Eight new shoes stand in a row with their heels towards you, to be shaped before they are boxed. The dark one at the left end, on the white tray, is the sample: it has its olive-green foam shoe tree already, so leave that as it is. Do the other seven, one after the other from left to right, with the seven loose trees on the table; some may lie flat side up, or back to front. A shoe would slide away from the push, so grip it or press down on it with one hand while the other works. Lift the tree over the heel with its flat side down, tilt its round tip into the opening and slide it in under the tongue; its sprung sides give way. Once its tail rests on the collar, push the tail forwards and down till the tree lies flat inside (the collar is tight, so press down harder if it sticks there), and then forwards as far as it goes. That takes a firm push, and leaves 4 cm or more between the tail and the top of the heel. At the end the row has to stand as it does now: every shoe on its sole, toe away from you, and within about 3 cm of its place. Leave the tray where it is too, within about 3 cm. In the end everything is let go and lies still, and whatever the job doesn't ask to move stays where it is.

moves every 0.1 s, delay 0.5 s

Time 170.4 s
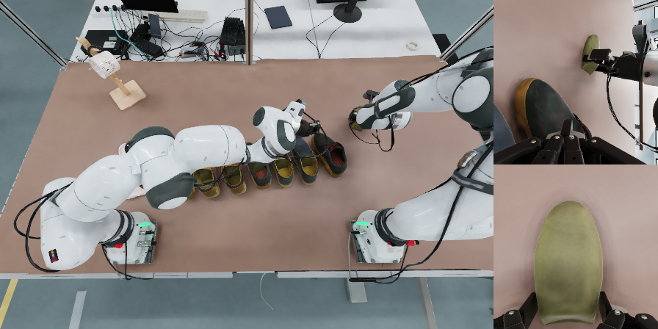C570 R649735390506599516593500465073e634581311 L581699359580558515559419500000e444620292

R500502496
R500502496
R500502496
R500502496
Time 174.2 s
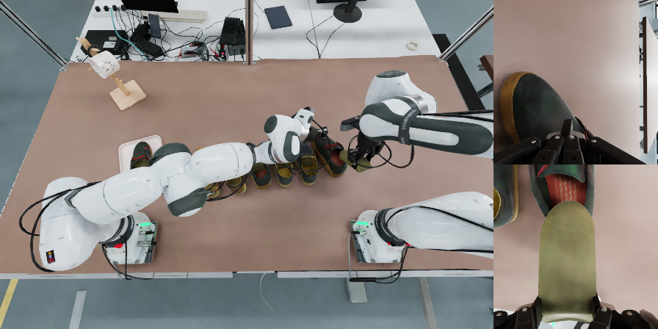C570 R612688315515590458595499532054e635563247 L591709357580558515559419500000e448641290

R499501501
hold
hold
hold
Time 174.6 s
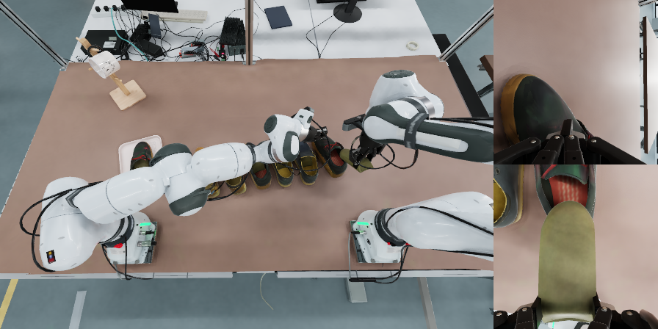C570 R612687314513591462594500533054e636564242 L592710358580558515559419499000e448643291

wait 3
R498502501 L499502499
R497504500 L499504498
R497512500 L499507498
R496519501 L499509498
R497528501 L498511499
R498534501498500499490 L498512500
R498536504499500499490 L498511501
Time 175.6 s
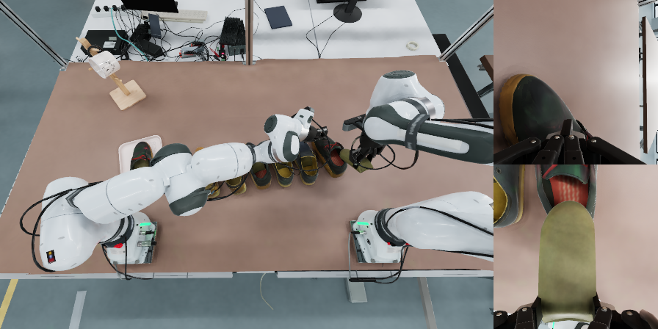C570 R612687314513592462594500533054e636564242 L592710358580558515559419499000e448643291

R497536507500500499490 L499510502
R494535514503500500490 L499510502
R493533519505500501490 L499511502
R492530522507500502490 L499510502
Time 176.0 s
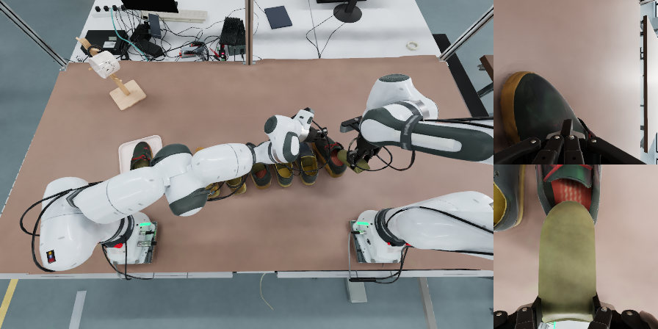C570 R611690315513592462594501534054e636563244 L592711357580558515559419500000e448643291

R492526523509500502490 L499509502
R492522525509500502490 L500506503
R491519526508500502490 L500506503
R493515522507500501490 L500506503
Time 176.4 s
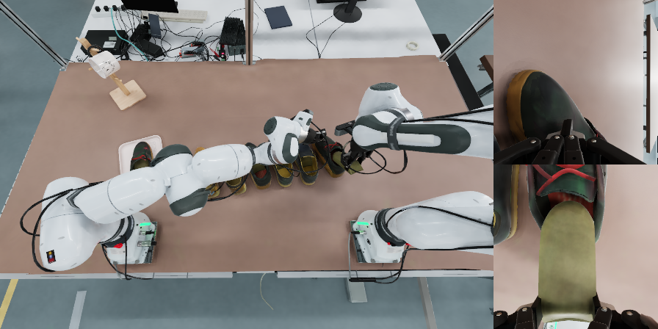C570 R610700317512592463594501533054e633562254 L591714357579559514560420500000e448644291

R494511519505500501490 L500506503
R496507513503500500490 L500506503
R498503509 L500506503
R499501506501500499525 L499506502
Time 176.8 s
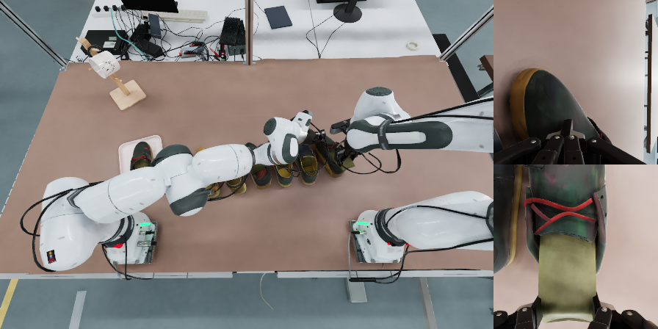C570 R607709326509596472594501533054e630562263 L591715357579559514560420501000e448645291

R499500505501500499525 L499506502
R499500505501500499525 L499506500
R500500504500500499520 L499506500
R500500503500500499508 L498506499
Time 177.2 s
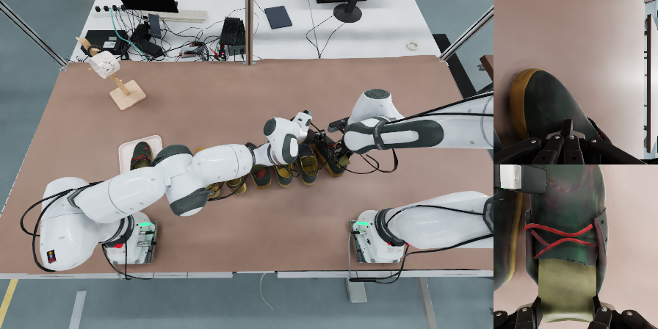C570 R605713330507597477594501533054e629563267 L591715357580559514559420500000e448645291

R502501502 L498506499
R502501501 L498506498
R503501500 L498505498
R502500500 L498506498
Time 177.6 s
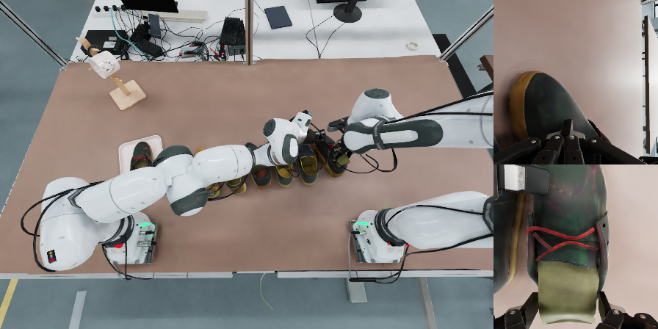C570 R605712331507597477594501533075e629563267 L591715358580558515559419499000e448647291

L498506498
L498505498
L498506498
R502493497501500500500 L498506498
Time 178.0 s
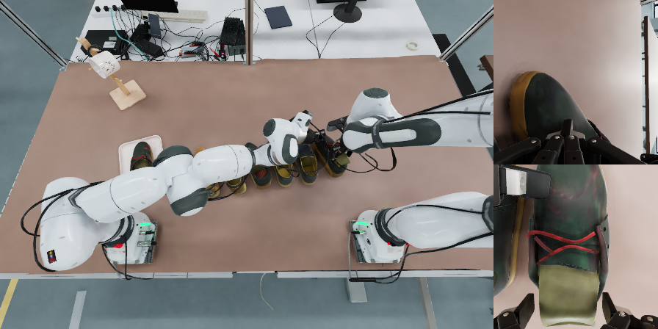C570 R605713331507597477594501533079e628563268 L591715358580558516559419499000e448647291

R502487494502500500500 L498506498
R504481488504501501500 L498506498
R506477483506501502500 L498506498
R507475479507501502500 L498506498
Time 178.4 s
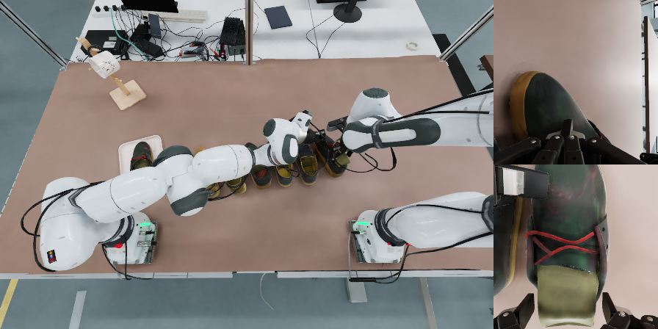C570 R605713331507597477594501533079e628563268 L591715358580558516558419499000e448647291

R507476476507501502500 L498506498
R506480478506501502500 L498506498
R505484479505501502500 L498506498
R503487480504501503500 L498506498
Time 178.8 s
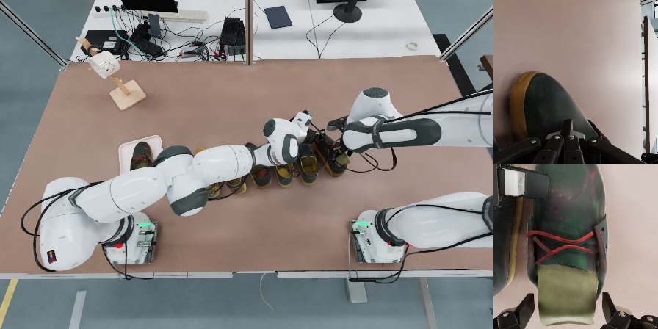C570 R605712331508597477594500533079e628563268 L591715358580558516558419499000e448647291

R502489480504501503500 L498506498
R501490480504501503500 L498506498
R501490480504501503500 L498506498
R499491482504501504500 L498506498
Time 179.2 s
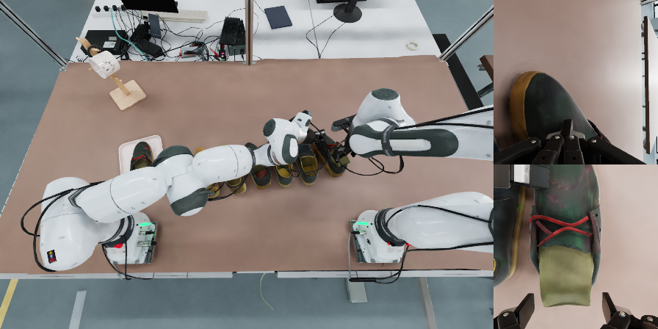C570 R606707329507598482595499533079e631562258 L591715358580558516558419499000e448647291

R498492484503501504460 L498506498
R497493486502501504460 L498506498
R495495487502501503460 L498506498
R495496488501501503460 L498506498
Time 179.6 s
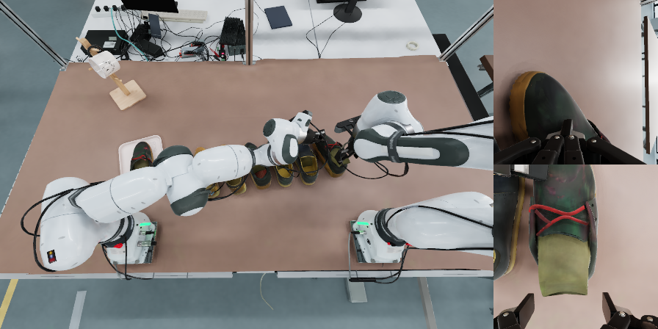C570 R608705327507599485595498532079e633562251 L591715358580558516558419499000e448647291

R495496488501501503460 L498506498
R495495490501501503461 L498505498
R496494494502500503475 L498506498
R497494498502500502490 L498505498
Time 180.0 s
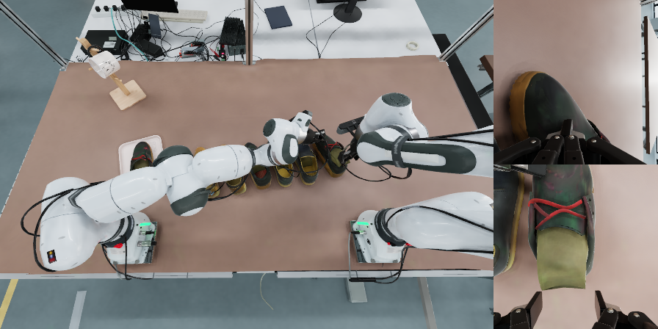C570 R609704325507599487595497532064e634563246 L591715358580558516558419499000e448647291

R499496500 L498505498
R500498501 L498506498
L498506498
R500502502 L498505498
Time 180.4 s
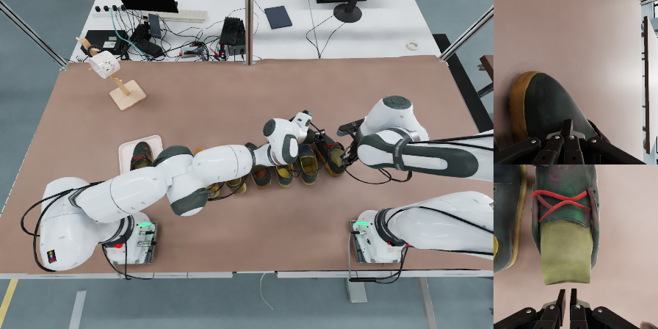C570 R608704322506599486595499531005e635564244 L591715358580558516558419499000e448647291

R500502502 L498505498
R499502502 L498506498
R499502502 L498506498
R499502501 L498505498
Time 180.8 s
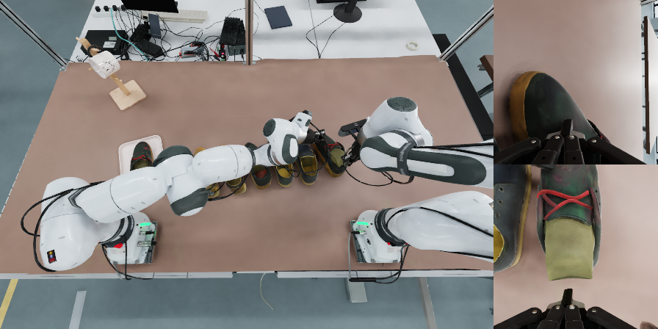C570 R608702322504599489595499531000e637564239 L591715358580558516558419499000e448647291

R499502502 L498505498
R499502502 L498506498
R499502502 L498505498
R499502502 L498505498
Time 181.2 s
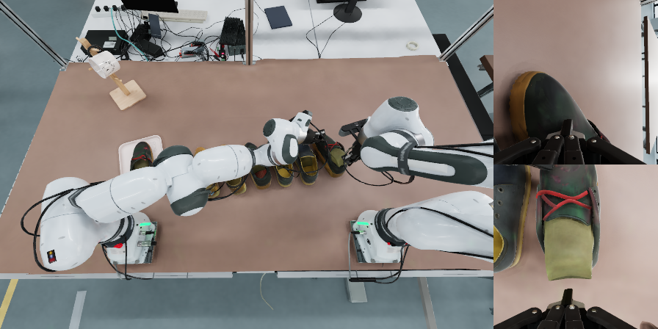C570 R608702322504599489595500531000e637564239 L591715358580558516558419499000e448647291

R499501502 L498505498
R499500503 L498505498
R499500503 L498506498
R499500502 L498506498
L498505498
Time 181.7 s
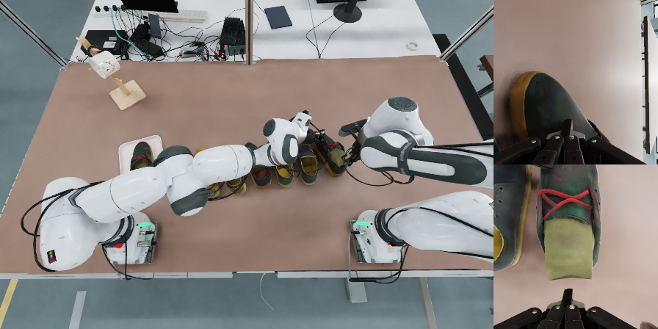C570 R608703322504599488595500531000e637564239 L591715358580558516558419499000e448647291

L498506498
L498506498
L498505498
R500504502 L498507498
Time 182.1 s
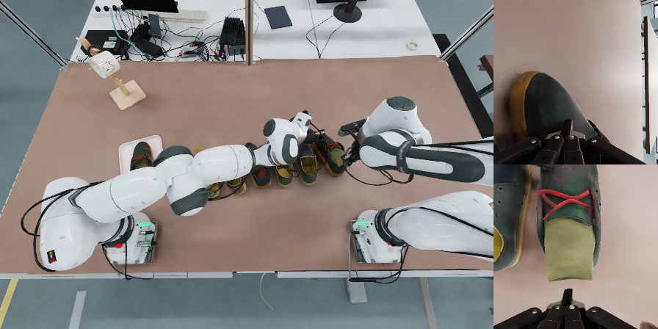C570 R608703322504599488595500531000e636564241 L591715358580558516558419499000e448647291

R499509504502501501500 L497509498
R498516506503502501500 L497510498
R497522507503502501500 L497512498
R498524508503502501500 L497512498
R498524508502502501500 L497512498
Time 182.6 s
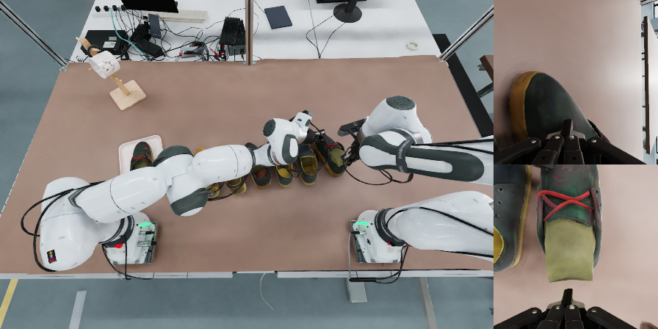C570 R608703322504599487595500531000e636564241 L591715358580558516558419499000e448647291

R498522509502502501500 L497512498
R497519512503502501500 L497512498
R496514515503502501500 L496512498
R496511517503502500500 L496512498
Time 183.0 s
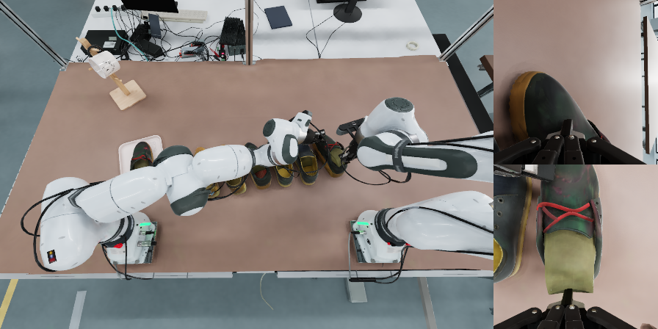C570 R606706326503600491595500531000e635563246 L591715358580557516558419499000e448647291

R496512515503502500500 L496512498
R497513514503502500500 L496512498
R499516509504502501500 L496512498
R501518502504502501500 L496512498
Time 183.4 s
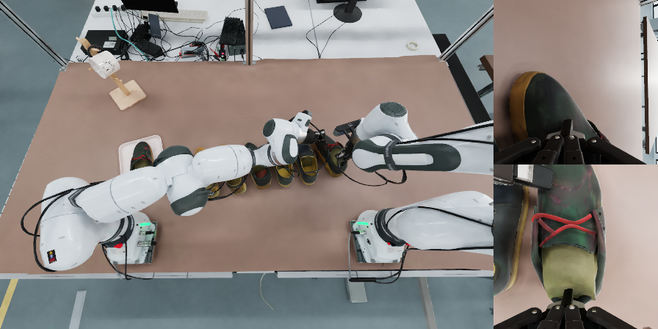C570 R606711328502600494595500531000e633562253 L592715358580557516558419499000e448647291

R503518499504502500500 L496512498
R504517496504502500500 L496512498
R502510500503502500500 L496512498
R500504506503501500500 L496512498
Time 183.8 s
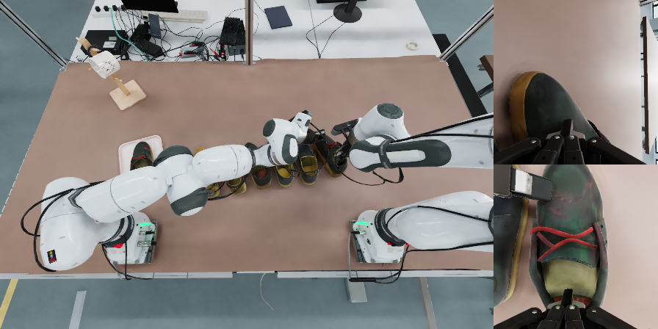C570 R604714331501600497595500531000e631562259 L592715358581557516558419499000e448647291

R498500511503501500500 L496512498
R497498515504501500500 L496512498
R497498516504501500500 L496512498
R497498516503501500500 L496512498
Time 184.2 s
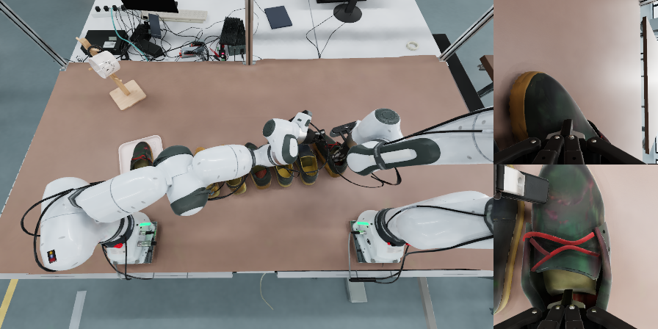C570 R604719333500600500595500530000e629563266 L592715358581557516558419499000e448647291

R497498515 L496512498
R497497516 L496512497
R497497516 L497512497
R498497516 L497512497
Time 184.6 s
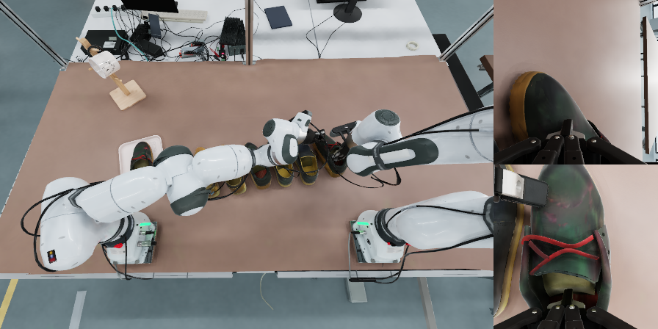C570 R604719334499600502595500530000e629563267 L592715358581557516558419499000e448647291

R499497516 L497512497
R500498514 L497512497
R500498511 L497512497
R500498509 L497512497
